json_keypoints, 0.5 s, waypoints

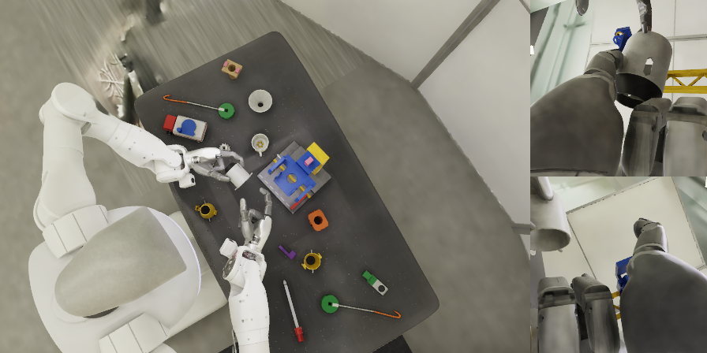R 397 35 230, 11 96 25, -66 -12 74, 80, tips -58 -52 199, -58 -147 197, -23 -77 97, -4 -81 91, 15 -88 82. L 391 132 179, 37 -92 11, 86 29 -43, 53, tips -49 68 200, -49 133 199, -21 75 100, -1 76 94, 18 83 84. Camera 385 -87 1322, 8 14 -99, 87 -50 0
{"right": {"points": [383.0, -79.9, 199.7, 429.8, 41.2, 192.5, 363.7, 29.6, 267.0], "thumb": [-58.2, -52.2, 198.6], "index": [-58.0, -146.5, 196.9], "middle": [-23.1, -77.4, 96.7], "ring": [-3.6, -80.5, 90.8], "little": [15.5, -87.7, 82.0]}, "left": {"points": [347.2, 243.0, 165.2, 422.3, 142.6, 163.0, 359.9, 121.6, 194.0], "thumb": [-48.8, 68.0, 199.7], "index": [-48.7, 133.1, 199.3], "middle": [-20.6, 75.4, 100.5], "ring": [-1.0, 76.1, 94.2], "little": [18.2, 82.8, 84.5]}}

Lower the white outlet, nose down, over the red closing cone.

{"right": {"points": [372.2, -68.9, 162.9, 420.2, 51.6, 159.7, 359.1, 37.5, 235.9], "index": [-57.9, -146.3, 196.9]}, "left": {"points": [317.6, 206.6, 158.7, 395.3, 121.8, 196.1, 372.8, 114.2, 213.9], "index": [-48.5, 132.6, 199.3]}}
